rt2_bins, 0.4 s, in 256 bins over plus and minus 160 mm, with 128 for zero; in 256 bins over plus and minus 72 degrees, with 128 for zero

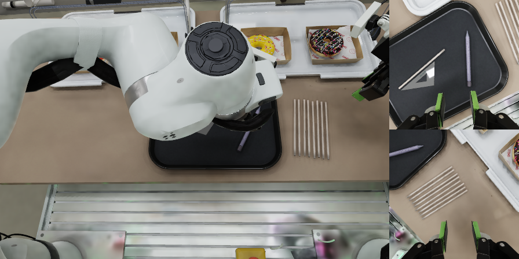R 356 -336 153, 13 16 -98, 77 -64 0, 44. L 293 -43 131, 23 -12 -97, -45 -89 0, 43. Camera -6 2 712, 43 6 -90, 1 -100 -7

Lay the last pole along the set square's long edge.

0 128 128 128 128 128 128 128 128 129 129 128 128 128 128
